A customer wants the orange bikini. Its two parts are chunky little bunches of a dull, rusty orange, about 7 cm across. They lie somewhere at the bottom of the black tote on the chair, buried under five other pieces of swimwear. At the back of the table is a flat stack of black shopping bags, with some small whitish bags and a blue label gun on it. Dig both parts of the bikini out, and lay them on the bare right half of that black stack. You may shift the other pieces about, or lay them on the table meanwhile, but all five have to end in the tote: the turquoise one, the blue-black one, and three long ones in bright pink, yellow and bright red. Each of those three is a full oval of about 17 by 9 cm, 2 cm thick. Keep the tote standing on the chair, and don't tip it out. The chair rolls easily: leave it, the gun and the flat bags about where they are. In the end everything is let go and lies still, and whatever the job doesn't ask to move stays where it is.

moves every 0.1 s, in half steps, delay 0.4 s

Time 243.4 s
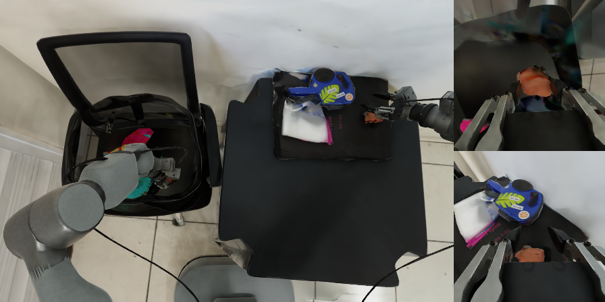C578 R631707340454571553575500566056e645616221 L459770279513599495495495400051e438615242

R498498511500498500494 L502490502
R495500509498498500494 L502490502
R499500508500500498494 L502492502
R497498509500500498494 L502492502
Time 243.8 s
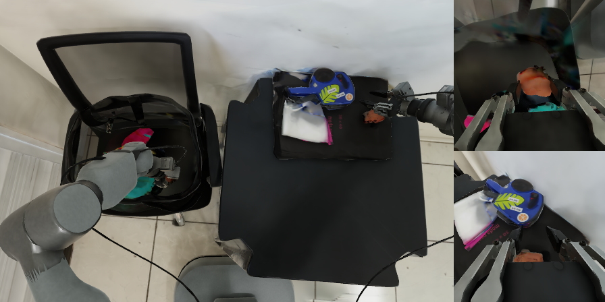C578 R630708342453572551574500568048e642618225 L459768279513599495495495400051e437613242

R495498509500498498494 L502490502
R495500509500498498494 L502488502
R497502509498498498494 L505488503
R497502509498498498494 L504490501
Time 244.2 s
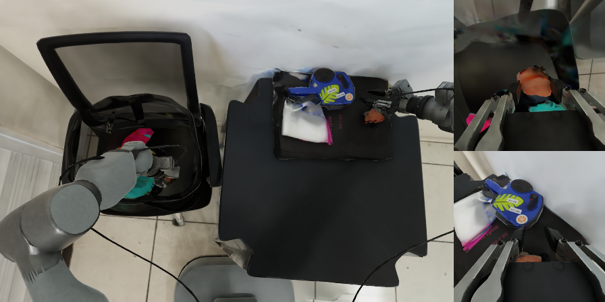C578 R629708343453573550573500568040e640619227 L459767279513599495495495400051e437612242

R498500512500498498494 L502490502
R498500511500498500494 L502490502
R499498508500500500494 L502492502
R501498504500500500494 L504494501
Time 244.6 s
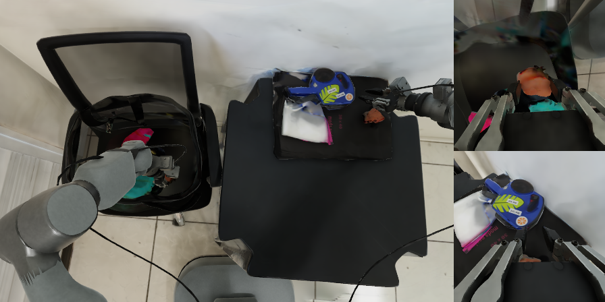C578 R628708345453575548572500570032e637620229 L459765279513599495495495400051e437611241

R500498502500500500494 L502496502
R500498502500500500494
R500500502500500500494
R500500500500500500494
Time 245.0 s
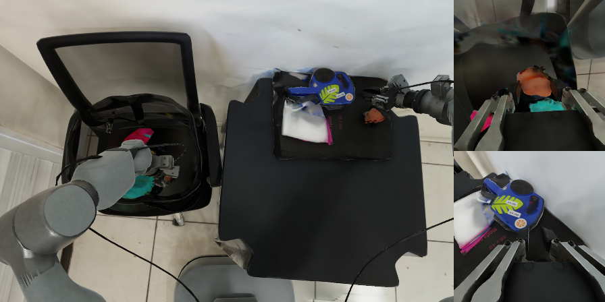C578 R628708346453575547571500571024e635622231 L459764279513599495495495400051e437610241

R498500500500500500494
R498498500500500500494
R502496502500500500495
R502498502500500500495
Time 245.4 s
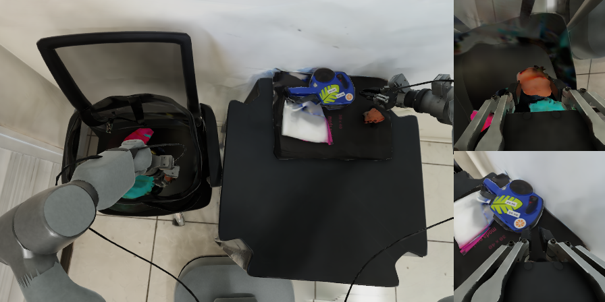C578 R628708346453575547571500571016e635622231 L459764279513599495495495400051e437610241

R500500500500502500495
R498502498500500500495
hold
hold
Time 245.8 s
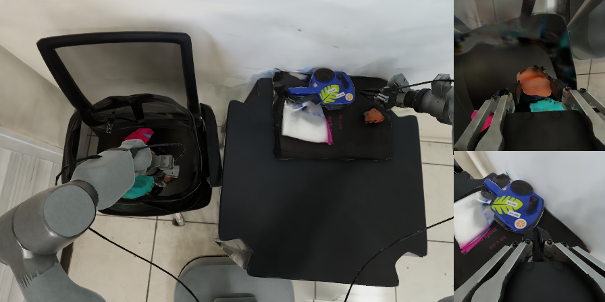C578 R628708346453575547571500570008e635622231 L459763279513599495495495400051e437610241

hold
hold
hold
R498514500
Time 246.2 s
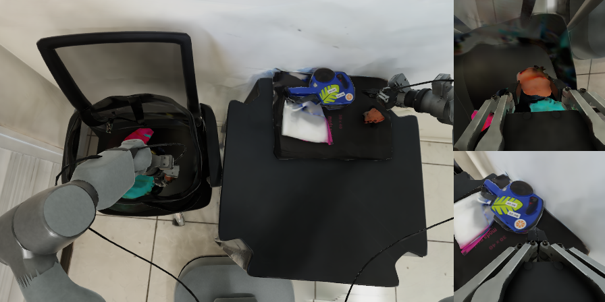C578 R628708346453575547571500570000e635623231 L459763280513599495495495400051e437610241

R498526502
R499530504
R501526506502502502500
R501524506
R501526504
R492520499
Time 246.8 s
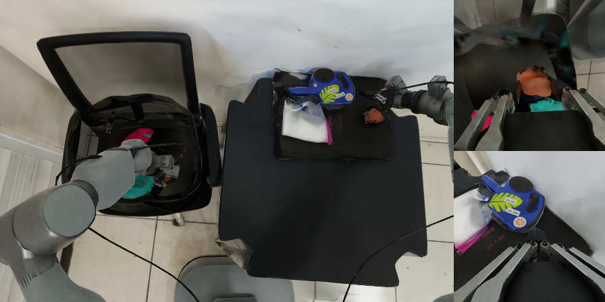C578 R627712346453575546571500571000e633626232 L459763280513599495495495400051e437610241

R489516494
R483506484
R481500481
R484496486
